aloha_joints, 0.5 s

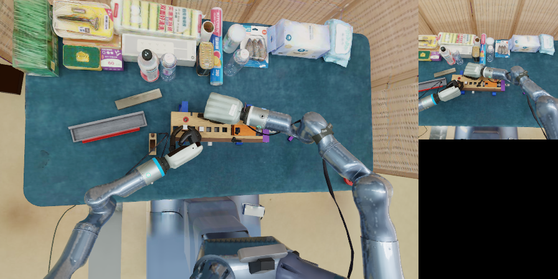R joints 87 -95 6 -41 51 -42 -125, 448 88 156, -36 23 -90, 26 96 14, 0, tips -12 101 103, -34 106 135, -40 78 98, -55 78 85, -68 79 71. L joints -14 -84 -50 -81 -1 -47 -152, 422 171 195, 87 -1 -49, -3 -100 -3, 13, tips -7 100 111, 11 112 144, 17 79 86, 33 80 75, 51 81 70. Camera 352 246 948, 4 -20 -98, -1 -98 20
[-0.247, -1.460, -0.868, -1.413, -0.016, -0.819, -2.659, 0.12, -0.007, 0.100, 0.111, 0.011, 0.112, 0.144, 0.017, 0.079, 0.086, 0.033, 0.080, 0.075, 0.051, 0.081, 0.070, 1.522, -1.649, 0.106, -0.713, 0.889, -0.727, -2.177, 0.00, -0.012, 0.101, 0.103, -0.034, 0.106, 0.135, -0.040, 0.078, 0.098, -0.055, 0.078, 0.085, -0.068, 0.079, 0.071]

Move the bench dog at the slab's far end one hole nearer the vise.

[-0.250, -1.481, -0.863, -1.379, -0.011, -0.838, -2.648, 0.00, -0.007, 0.100, 0.111, 0.011, 0.111, 0.143, 0.017, 0.079, 0.086, 0.033, 0.080, 0.075, 0.051, 0.081, 0.070, 1.524, -1.655, 0.083, -0.711, 0.875, -0.717, -2.165, 0.00, -0.013, 0.101, 0.103, -0.034, 0.105, 0.135, -0.040, 0.078, 0.098, -0.055, 0.078, 0.085, -0.068, 0.079, 0.071]
